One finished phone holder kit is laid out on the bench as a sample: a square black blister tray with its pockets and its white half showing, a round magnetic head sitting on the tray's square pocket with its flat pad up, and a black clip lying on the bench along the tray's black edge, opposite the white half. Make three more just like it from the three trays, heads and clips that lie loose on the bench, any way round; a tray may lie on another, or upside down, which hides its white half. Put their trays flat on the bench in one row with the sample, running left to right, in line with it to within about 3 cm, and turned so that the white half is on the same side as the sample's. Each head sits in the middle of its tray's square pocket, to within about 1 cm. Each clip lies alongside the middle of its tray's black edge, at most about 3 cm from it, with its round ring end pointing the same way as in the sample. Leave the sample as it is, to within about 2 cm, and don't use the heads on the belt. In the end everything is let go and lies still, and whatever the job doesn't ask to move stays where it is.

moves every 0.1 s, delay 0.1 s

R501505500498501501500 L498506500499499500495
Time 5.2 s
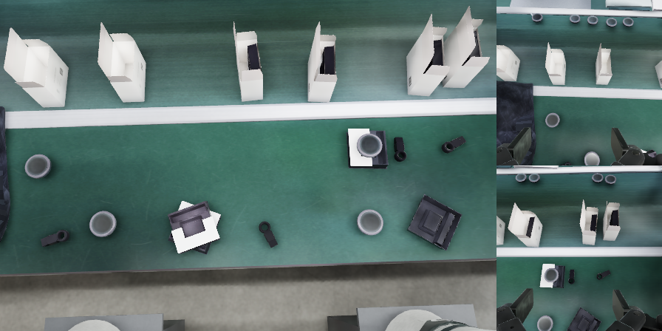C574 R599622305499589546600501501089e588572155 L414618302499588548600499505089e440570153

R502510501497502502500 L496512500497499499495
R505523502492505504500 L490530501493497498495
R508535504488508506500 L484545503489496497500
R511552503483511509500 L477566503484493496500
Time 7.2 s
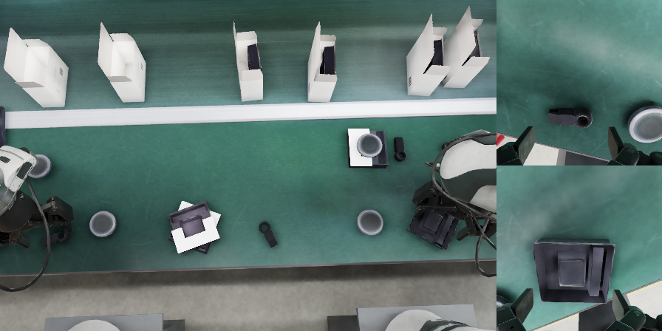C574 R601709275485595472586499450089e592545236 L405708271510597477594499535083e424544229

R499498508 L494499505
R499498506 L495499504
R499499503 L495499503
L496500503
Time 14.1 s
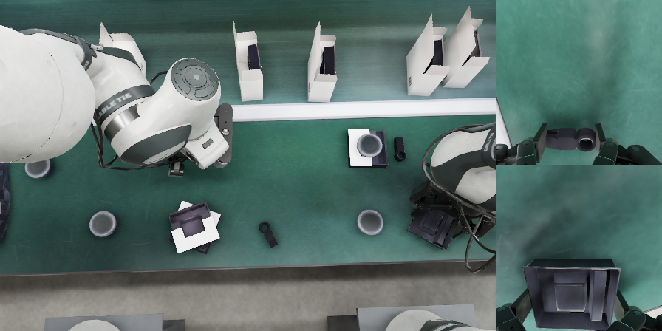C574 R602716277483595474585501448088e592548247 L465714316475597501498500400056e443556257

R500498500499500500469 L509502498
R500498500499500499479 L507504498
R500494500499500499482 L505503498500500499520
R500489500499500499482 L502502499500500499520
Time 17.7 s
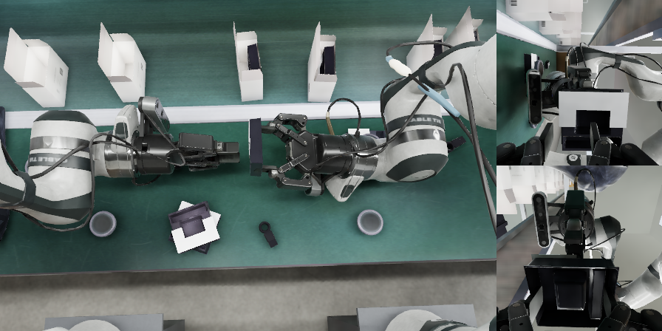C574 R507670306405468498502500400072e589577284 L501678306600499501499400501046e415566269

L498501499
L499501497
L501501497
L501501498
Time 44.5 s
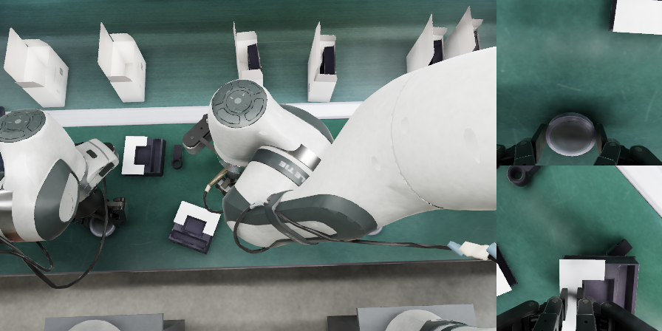C574 R507704303501600501577498564012e567552251 L429714278501597477600500503057e430547240

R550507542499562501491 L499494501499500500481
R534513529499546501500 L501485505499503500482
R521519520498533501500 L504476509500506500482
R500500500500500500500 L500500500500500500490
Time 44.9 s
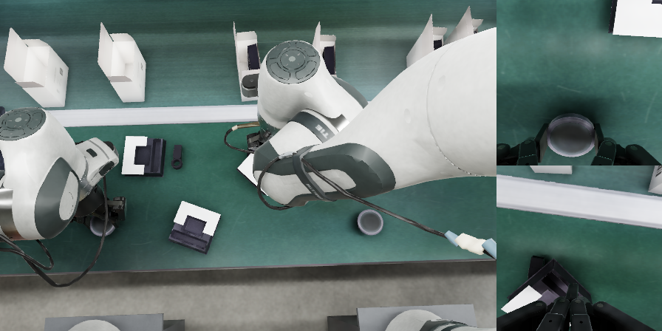C574 R522705317501600502599498510000e569552253 L429714279501597477600500502053e430547241

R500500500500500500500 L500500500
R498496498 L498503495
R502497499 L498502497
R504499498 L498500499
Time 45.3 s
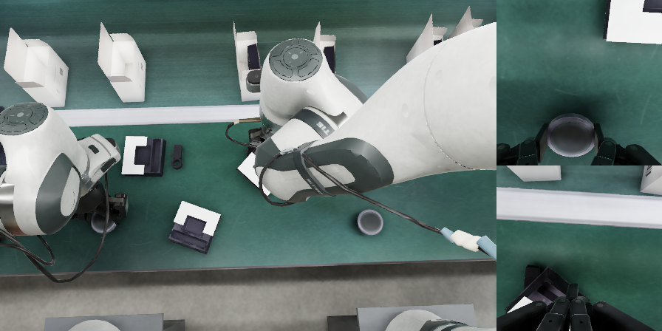C574 R522705319501600502600499507000e569553255 L430714280500597477600500502053e430547240

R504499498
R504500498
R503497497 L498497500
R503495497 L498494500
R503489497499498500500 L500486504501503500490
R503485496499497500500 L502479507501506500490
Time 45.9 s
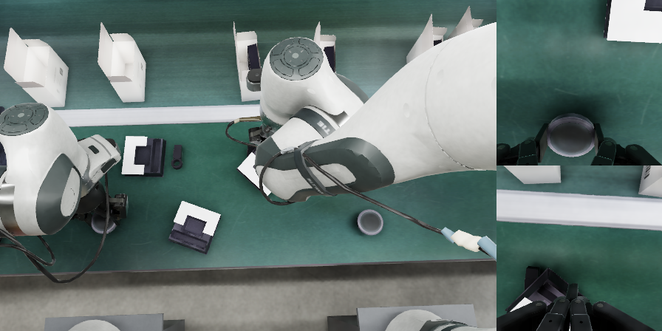C574 R522705319501600503600499507000e569553254 L430714280500597477600500502053e431547240

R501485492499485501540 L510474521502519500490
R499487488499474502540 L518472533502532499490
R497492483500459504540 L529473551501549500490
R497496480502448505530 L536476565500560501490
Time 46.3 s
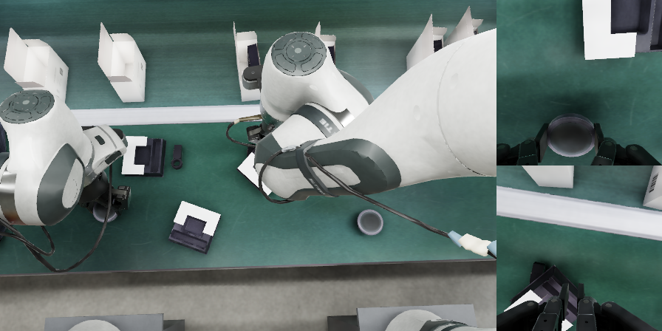C574 R521701319500600504598500521019e571551252 L433709287497598481599500485053e432546238

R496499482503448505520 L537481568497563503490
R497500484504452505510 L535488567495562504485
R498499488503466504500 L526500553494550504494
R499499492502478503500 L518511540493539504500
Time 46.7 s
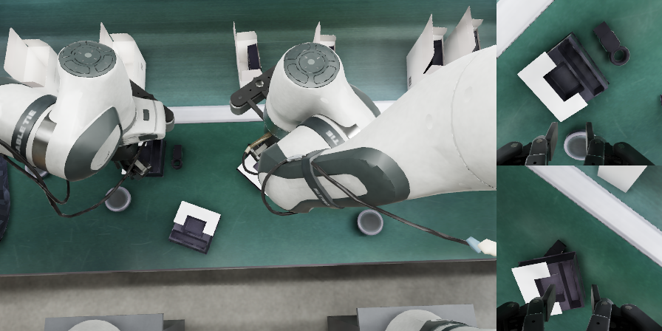C574 R520701315494600504577502564045e573550250 L444702307485598488574503433035e435547240

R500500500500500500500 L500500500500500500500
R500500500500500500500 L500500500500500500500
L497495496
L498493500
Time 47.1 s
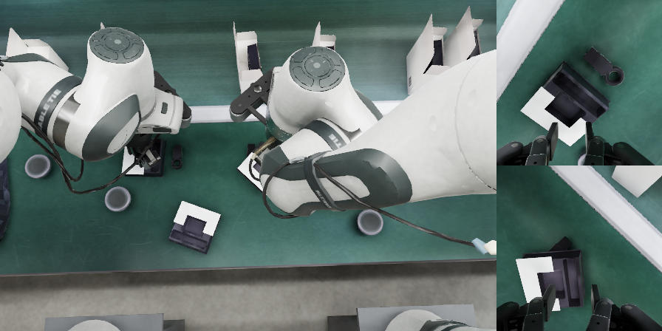C574 R520701314492600504572503569045e573550250 L447704312483598489565503424035e436549246

L498493499
L498494499
L498494498
R497503500501496500500 L494495493501500499540
R496506501502494500500 L491496488502498499540
R495514501503492500500 L482499473503493496540
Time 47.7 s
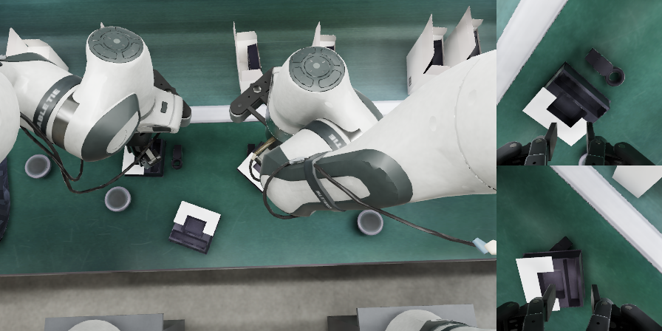C574 R520701314493600505571502570045e573550250 L447704312483598490565503424042e436549245

R495522501503492500500 L473501460505487494536
R496529499502494500500 L466506449505483492526
R497532498 L463508443506481492517
R497526497 L470508452505485493508
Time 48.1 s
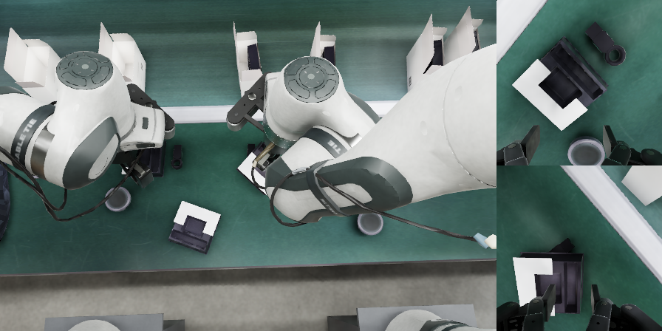C574 R519705315493600507565499576045e572552253 L441706303490599492573502432078e434547241

R498520497 L477506462504489495500
R497512499 L487502477502494497500
R497507501 L493499488502498498500
R497505501 L496498495
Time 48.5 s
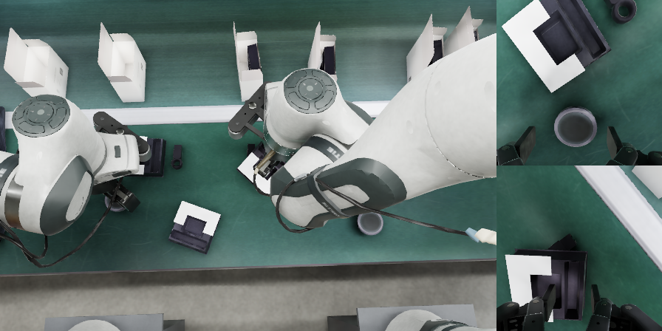C574 R520710313493600507564499577045e570554256 L435708293495600494581501442082e432545236

R497504501 L497498498
R497504501 L496498498
R497504501 L496498498
R497504501 L496498498
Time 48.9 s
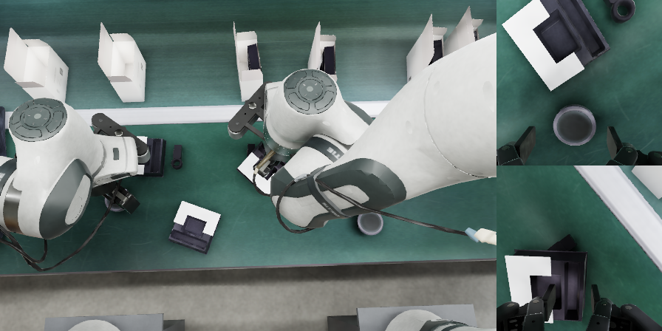C574 R519710313493599507564499577045e570554257 L435708292496600495581501442082e432545235

R498503501 L497499498
R499502501 L499499499
R499501502
R499500502
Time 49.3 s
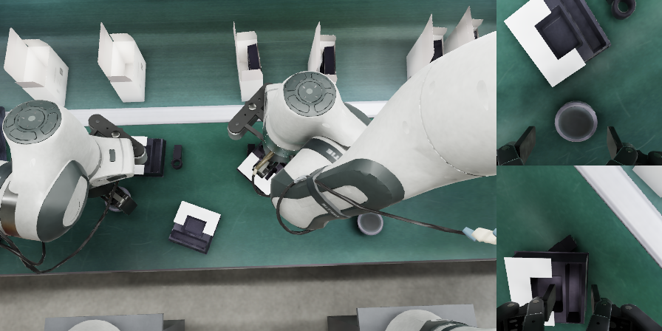C574 R519711313493599507565499576045e570554257 L435708292496600496581501441082e432545234

hold
hold
hold
hold
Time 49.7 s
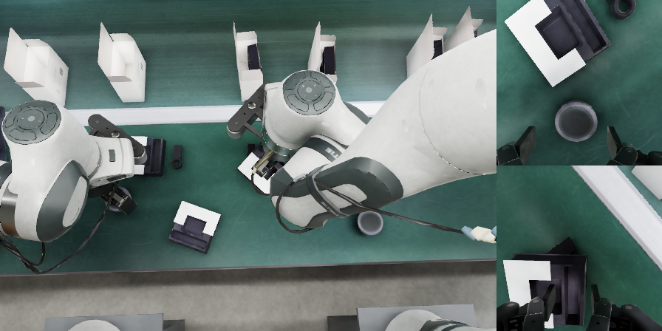C574 R519711314492599507565499576045e570555258 L435707292496600496581501441082e432545234

hold
R501499499500500500460 L502503501499499500500
R501499499500500500460 L503506502
R501498499500500500460 L504512502498498501500
R501497499500500500471 L505518502498497501500
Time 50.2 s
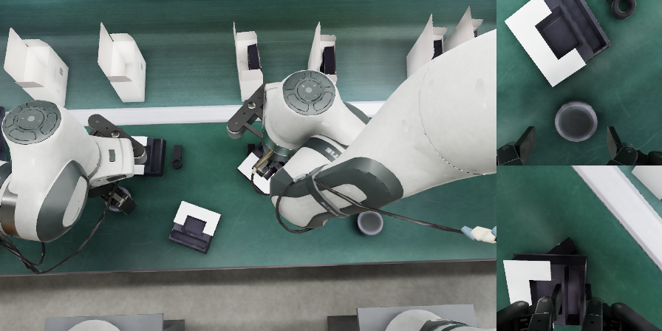C574 R519711314492599507565499576025e570555258 L435708292496600496581501441082e432545234

R501492499500500500480 L505522503498497501500
R501487499500500500482 L504525504
R505479500498506500482 L503522505
R510473501496512500482 L502518505
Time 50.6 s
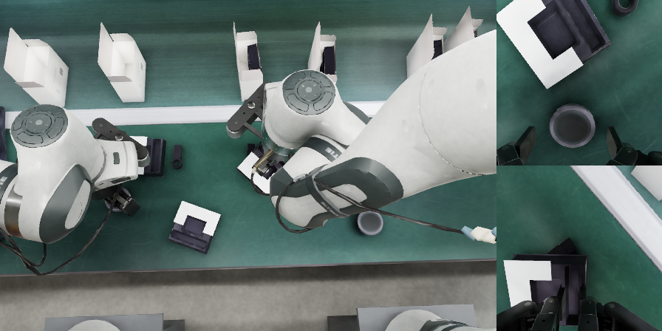C574 R518710314492599507565499576019e570554257 L435711291496600495582500442082e432546238

R523476503491527498490 L502513505
R533481504487538497490 L503509504
R540489505485550495490 L503507504
R543496506483556494490 L503507504
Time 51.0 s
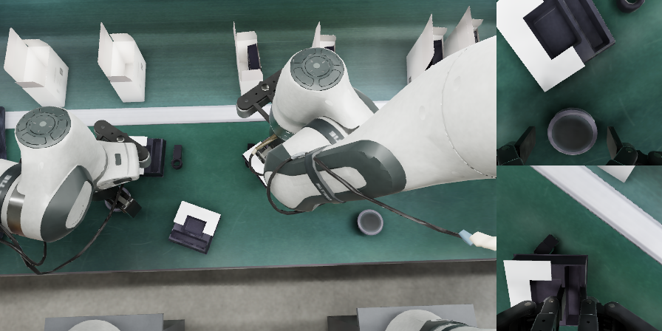C574 R524705316495600501583503555019e572552254 L435714291496600494582500443082e431548243

R538503506485551493490 L503506504500499501460
R530509505487543494490 L503505504500499501460
R516517502491528496490 L503504503500499501460
R506523499493517499490 L503504503499499501466
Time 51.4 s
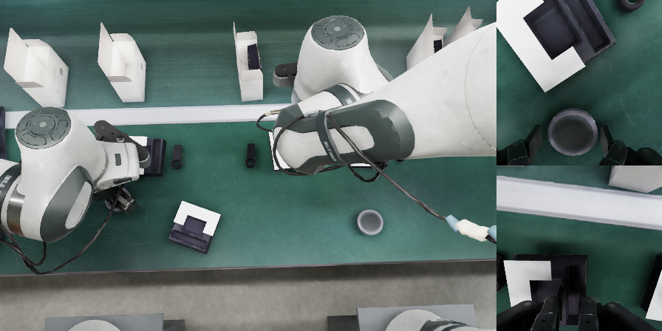C574 R536706319501600491600500510019e574553255 L435714291496600494582500443064e431548243

R500522496495509500490 L503499503499499501475
R497518497497505501490 L502495503499499501482
R496511499498503501490 L504485506499497501482
R496505500 L506475510499494501482
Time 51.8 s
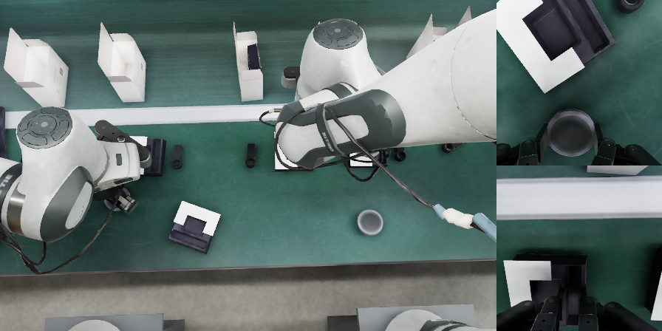C574 R538711318501599486600499500019e573555260 L435714292496600494582500443053e431548242

R497502500 L513469522499486501490
R497500500 L519466534499479501490
R498500500 L527471547499469501490
R498500500 L534478555499463501490
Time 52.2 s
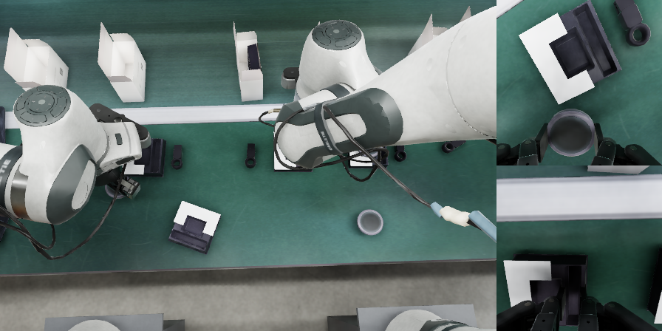C574 R537712318501599486600499499019e573556261 L438707299497600495589501455053e433546239

R498501499 L533492549498466500490
R498501499 L530505541497471500490
R498501499 L520518524496480500490
L513527512495487500490
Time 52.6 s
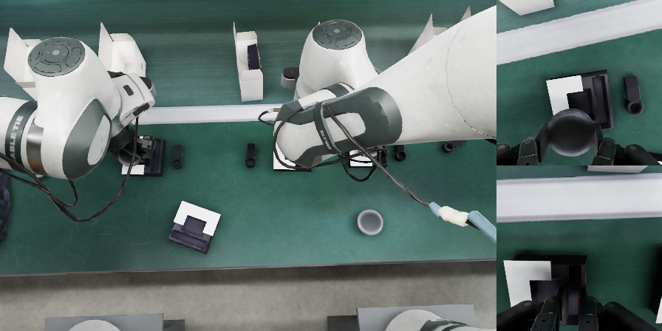C574 R537712318500599486600500498019e573556261 L445702313498600497599501483053e434547241

L508525505495492500490
L506520503497495500490
L505513504498496500490
L504507505
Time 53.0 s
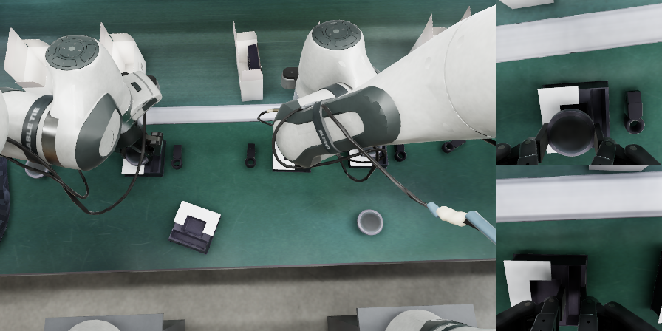C574 R537712318500599486600500498019e573556262 L446708314499600493599500490053e434550249

L504504505
L504502505
L503502504
L503502503
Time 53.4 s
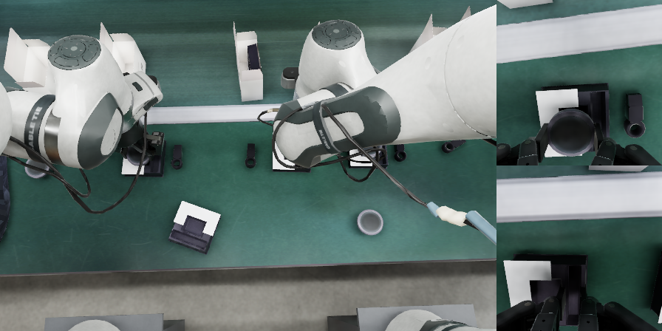C574 R537712318500599486600500498019e573556262 L447709315499600493600500490053e435551250

L503502502
L503502501
L502501500
L500500500
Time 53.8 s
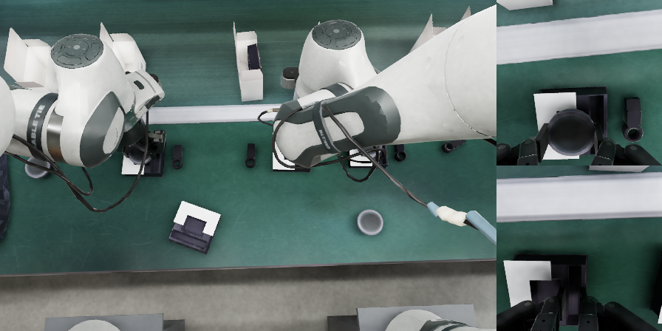C574 R537712318500599486600500498019e573556262 L448710316499600493600500492053e435551251

hold
hold
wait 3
R500502500 L500499499500501500523
R500504500 L500499499500501500523
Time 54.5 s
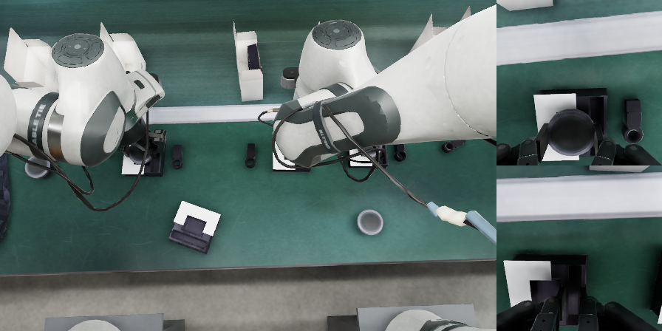C574 R537712318500599485600500498019e573556262 L448710316499600493600500493053e435552251

R500503500500500500521 L500497498500501500523
R500502500500500500521 L499495497500501500515
R500499500500500500521 L499486497500501500506
R501497499500500500511 L499477496
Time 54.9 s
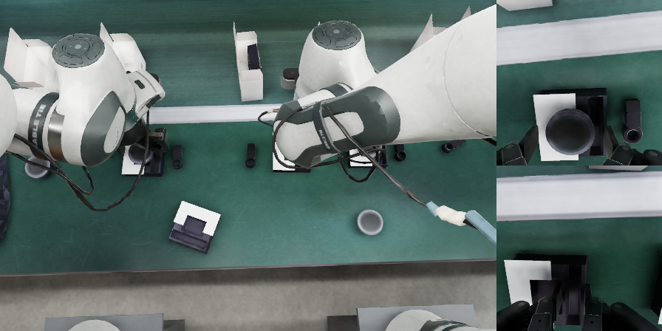C574 R537713318500599485600500498034e573556262 L448710316499600492600500493076e435551251

R501488499 L502469493500506499500
R501478498 L506465490501512499500
R505470493 L516471481501527497466
R510463487499498499500 L524480471501539497466
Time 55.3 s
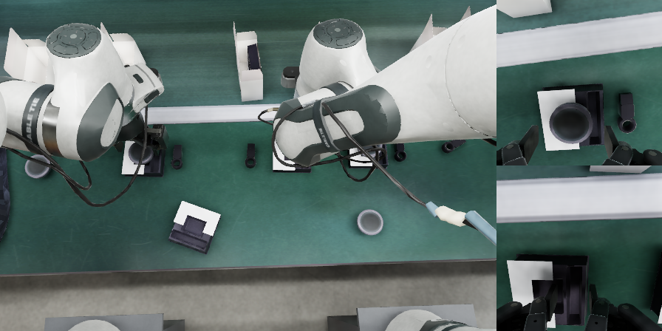C574 R537711319499599486600500498040e573556261 L448704316499600492599500486075e435549246

R521469471498496499540 L533491458502555496468
R532477456496494499540 L538498449502566495478
R547488437495492498538 L541501446503574495488
R558495424494490498528 L541502446504577495500
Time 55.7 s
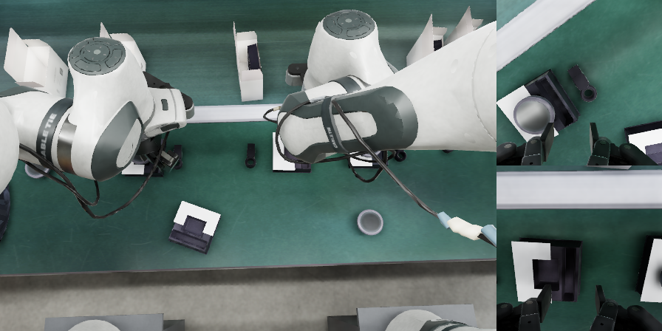C574 R540705314500599483600501502059e575551253 L459701306499600493578497438043e437546239

R564499417493489498518 L539503448505578495500
R566501415493489498508 L538504449505577495500
R559503425495490499500 L531508456505568496500
R552506435497492499500 L525511462505558497500
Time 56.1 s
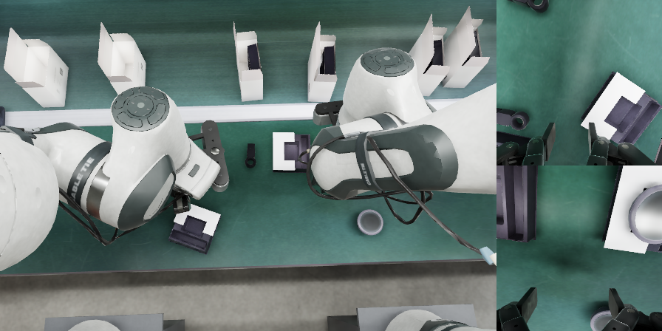C574 R557707293504597475599500513082e578547244 L473704292499600495513495401042e441545233

R538505454499494500500 L515510474504542498500
R527503468500496500500 L508509484504529499500
R518500482 L503506492503518499500
R512498491 L500505497502511499500
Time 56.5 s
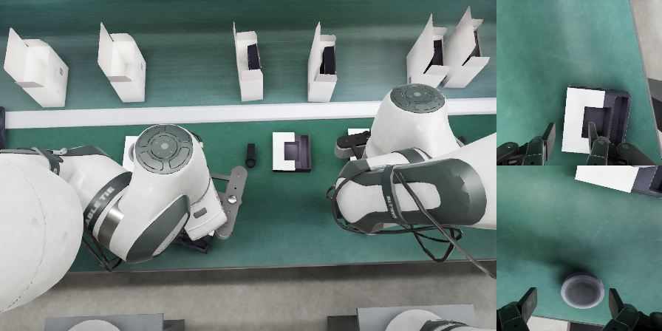C574 R567709280505596471598501519082e580545239 L479706284499600498473498404042e443545232

R509497495 L500504498502507499500
R508497497 L499503498502505499500
R508497497 L499502498502504499500
R508497497 L499502498502503499500
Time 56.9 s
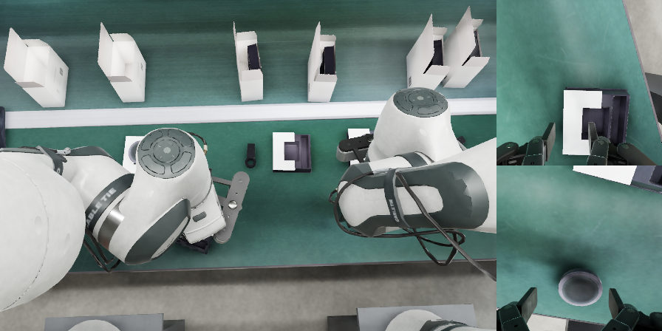C574 R567710279505596471598501520082e581545239 L480706284499600498468498405042e443545232

R507497497 L498502498
R505497497 L498502499
R503498498
hold
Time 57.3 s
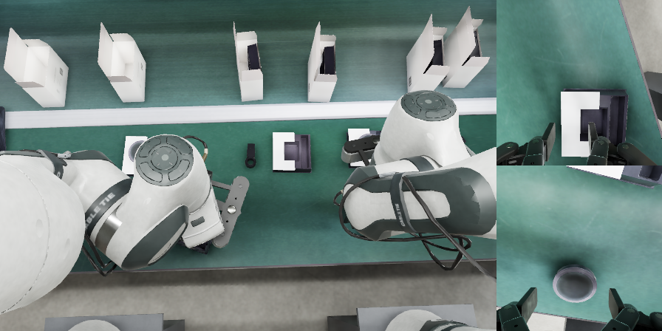C574 R569709278505596472598501519082e581545237 L480707283500600500466500406042e443545232

hold
hold
hold
hold
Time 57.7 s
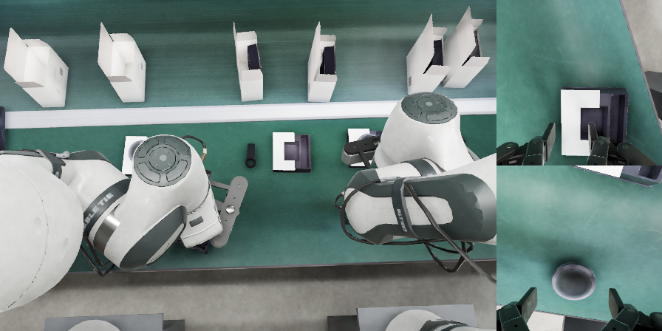C574 R570708278506596473598500521082e581544235 L479707283500600500466500406042e443545233

hold
hold
hold
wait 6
R499500502
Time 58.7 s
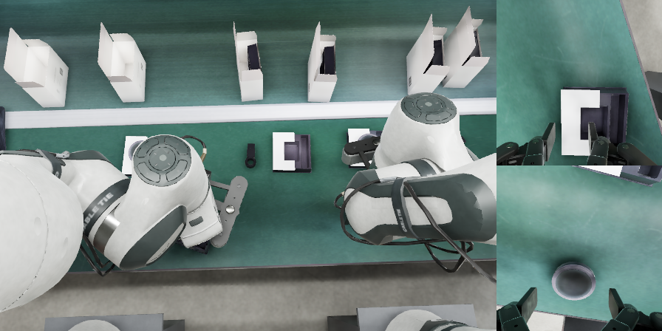C574 R570709277506596473598500520082e581544236 L479707283500600500466500406042e443545233

R499500502
R499500502
hold
hold
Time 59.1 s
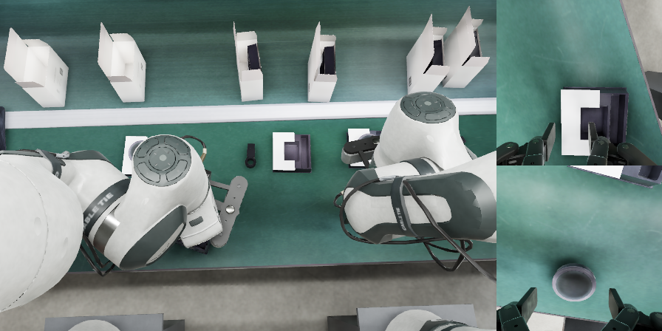C574 R569709278506596473598500520082e581545236 L479707283500600500466500406042e443545233

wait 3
L501502500
L502504501
L503510501499501500500
L503515502
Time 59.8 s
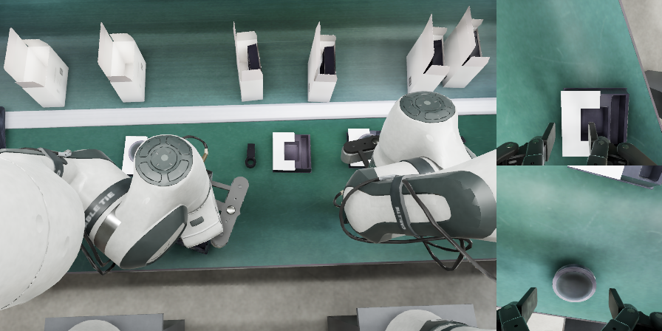C574 R569709278505596473598500520082e581545237 L479708283499600500464500407042e443546234

L502518502
L501519502
L501516501
L502511500
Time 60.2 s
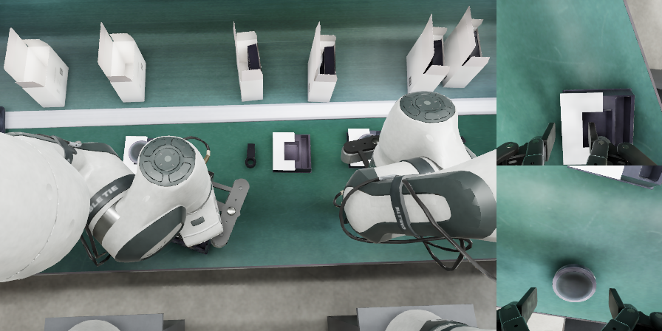C574 R569709278505596473598500520082e581545237 L479712284499600499463499407042e444548240

L503506499
L503502498
L503500498
L502499499
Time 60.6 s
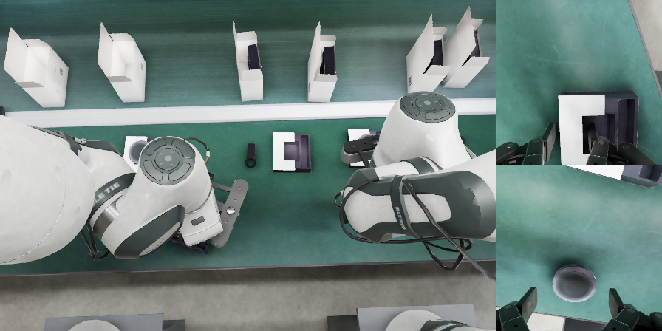C574 R569709278505596473598500520082e581545237 L479714284500600498463498407042e444549243

L502500499501498500460
L502500499501498500460
L502500499501498500460
L501500499501498500470
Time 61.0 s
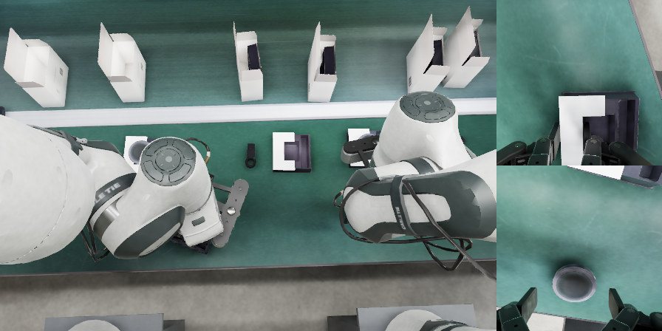C574 R569709278505596473598500520082e581545237 L480714284500600499463499407025e445549243

L501494499501499500480
L501489499500499499486
L501480502500493500487
L500472506500488500487
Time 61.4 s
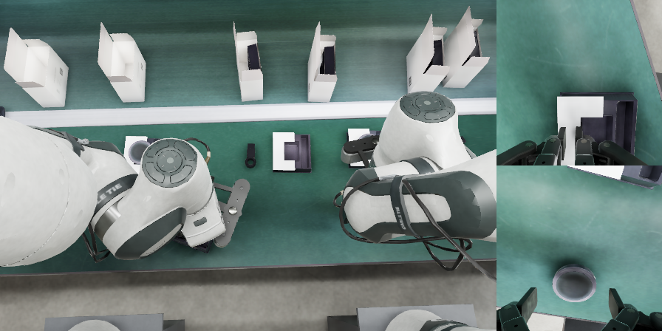C574 R569709278505596473598500520082e581545237 L481713284500600499466499406013e445549242

L495472516500475501490
L493474525500463502490
L493480534500447502490
L496487540499435502490
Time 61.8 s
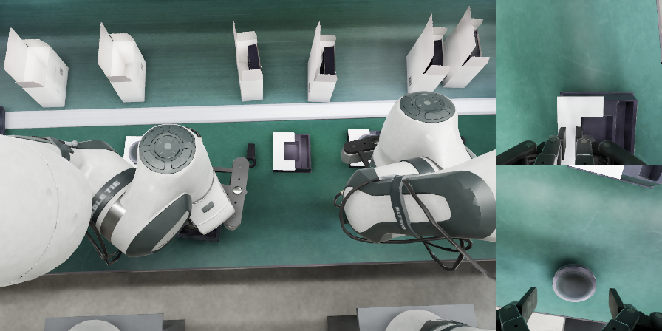C574 R569709278506596473598500520082e581545237 L482708289502600501492501400013e444547238

L498491544498427501490
L499495546497424501490
L501499546496423501490
L503501545496424501490
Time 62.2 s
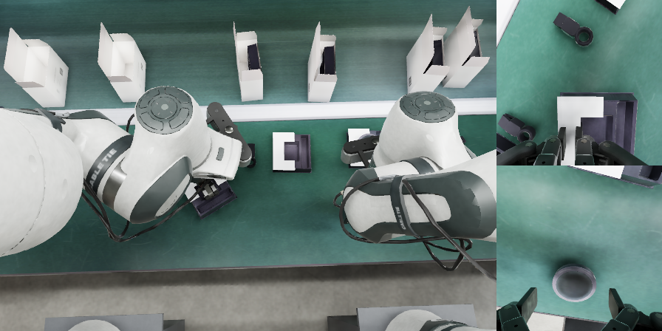C574 R569709278506596472598500520082e581545237 L481704302501600503560501420013e443547240

L505504540496432501490
L505506535497440501490
L505512524497455501490
L504518516497468500490
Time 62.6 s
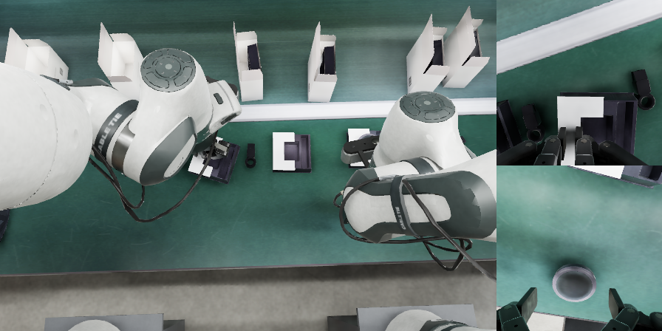C574 R569709278506596472598500520082e581545237 L481704314500600502597500476013e444550247

L503522507497481500490
L502523503497490500490
L503518503498495500490
L503512503
